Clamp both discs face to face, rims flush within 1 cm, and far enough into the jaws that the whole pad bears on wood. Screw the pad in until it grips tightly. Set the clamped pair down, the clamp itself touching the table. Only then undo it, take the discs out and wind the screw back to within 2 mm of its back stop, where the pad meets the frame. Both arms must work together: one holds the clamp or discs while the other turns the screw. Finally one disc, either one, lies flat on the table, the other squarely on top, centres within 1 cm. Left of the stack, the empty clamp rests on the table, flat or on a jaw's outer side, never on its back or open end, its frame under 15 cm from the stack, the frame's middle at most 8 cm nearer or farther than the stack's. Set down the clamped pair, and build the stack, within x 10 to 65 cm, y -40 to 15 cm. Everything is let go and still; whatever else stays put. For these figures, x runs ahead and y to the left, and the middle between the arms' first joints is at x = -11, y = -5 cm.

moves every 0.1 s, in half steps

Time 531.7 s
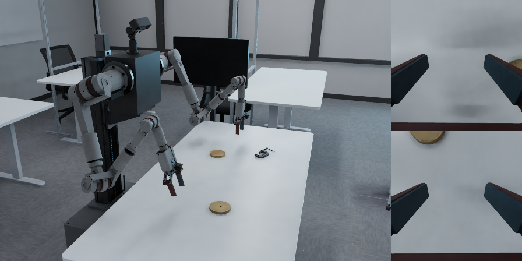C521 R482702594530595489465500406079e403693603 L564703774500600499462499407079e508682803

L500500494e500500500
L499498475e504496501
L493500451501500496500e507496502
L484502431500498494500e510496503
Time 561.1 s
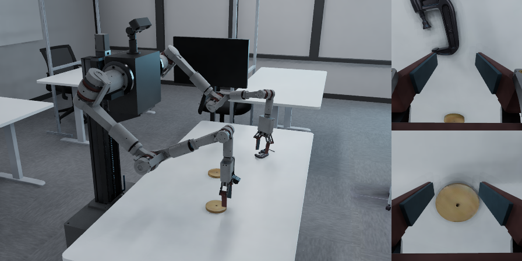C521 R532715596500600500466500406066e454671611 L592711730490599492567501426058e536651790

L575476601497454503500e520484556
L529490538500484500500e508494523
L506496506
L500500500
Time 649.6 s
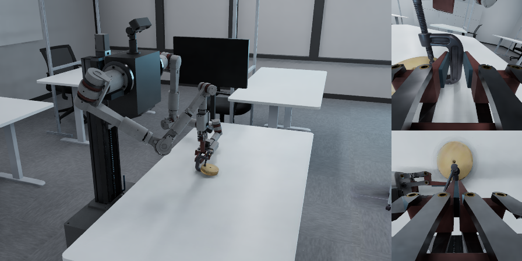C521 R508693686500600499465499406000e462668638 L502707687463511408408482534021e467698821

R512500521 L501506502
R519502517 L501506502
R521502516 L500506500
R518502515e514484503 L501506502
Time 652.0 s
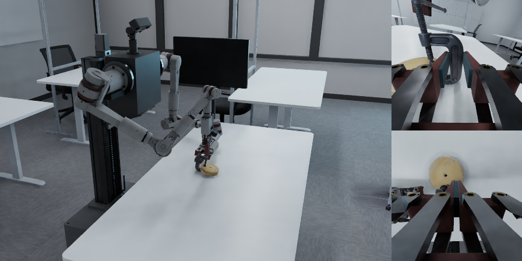C521 R513695677501600499465499406000e463667630 L502707687463511408408483535021e467698821

R479496507 L501506502
R481496518e493508522 L501506502
R482496521e494506524 L500504500
R483496519 L500504500
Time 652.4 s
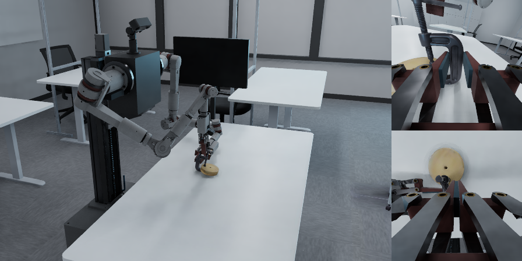C521 R509694679501600499465499406000e461669633 L502707687463511408408483535021e467698821

R490496520 L501506502
R498498529 L501506502
R500498530 L501506502
R501498525 L501506502
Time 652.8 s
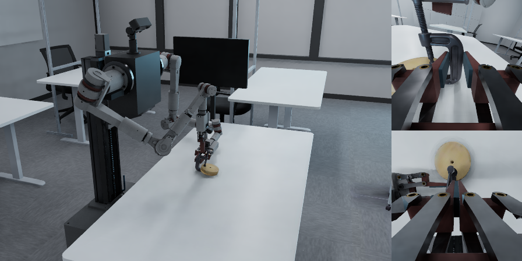C521 R508694685500600499464499407000e462668637 L502707687463511408408483535021e467698821

R508500523 L501504502
R516502520 L500504500
R518502521 L500506500
R518500519 L501506502
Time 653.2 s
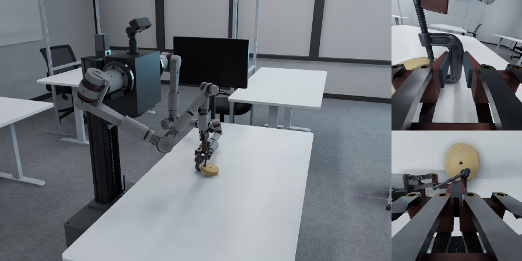C521 R511694689500600499465499406000e463667640 L502707687463511408408483535021e467698821

R520502510 L501504502
R525504504 L501504502
R526504501e514484493 L501506502
R524504502e514484493 L500506500
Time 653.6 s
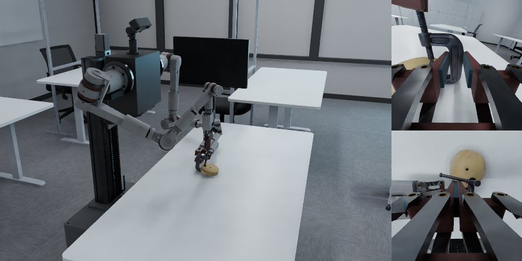C521 R516695691500600500465500406000e465664640 L502707687463511408408483534021e467698821

R519504493 L501506502
R515502488 L501504502
R512502487 L500504500
R512504487 L501506502
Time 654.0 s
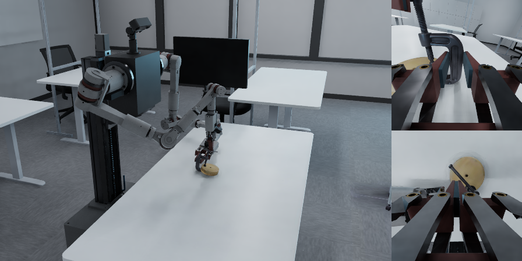C521 R519695689500600500465500406000e467663639 L502707687463511408408483534021e467698821

R511504490 L501506502
R509502490 L500506500
R508500493 L499506503
R505500492 L499504503
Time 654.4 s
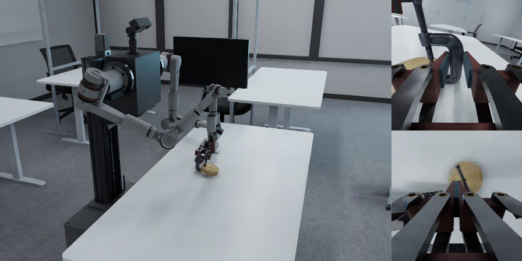C521 R521696687500600499465500406000e467662638 L502707687464511408408483534021e467698821

R503502490 L500504500
R501502491 L501506502
R501500491 L501506502
R501500491 L500506500
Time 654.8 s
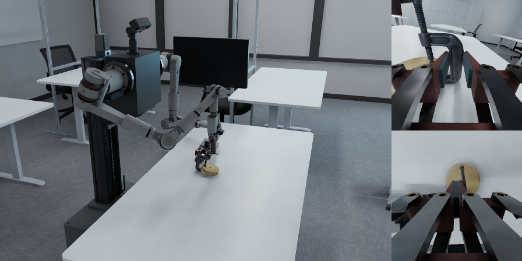C521 R521696685500600499465499406000e467662636 L502707687464511408408484534021e467698821

R502500493 L501504502
R500500494 L501504502
R500500494 L501506502
R502500495 L501506502
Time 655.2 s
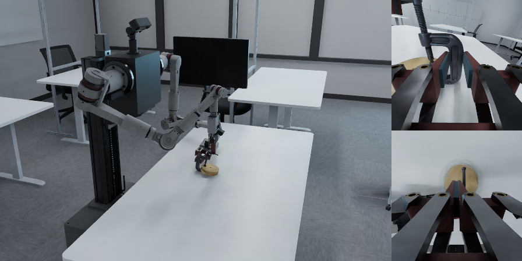C521 R521696684501600499465499406000e467662635 L502707687463511408408484534021e467698821

R501500496 L498506501
R501500496 L498504501
R500502494 L501504502
R500502494 L501506502
